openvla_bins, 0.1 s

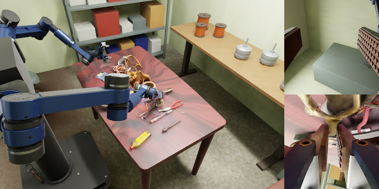R 124 16 1313, 22 6 97, -97 10 21, 9. L -203 -257 1142, 52 14 -84, 17 95 26, 59. Camera 918, 0 -75 -66

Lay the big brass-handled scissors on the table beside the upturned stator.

128 129 127 128 130 130 0 128 128 128 128 128 128 204
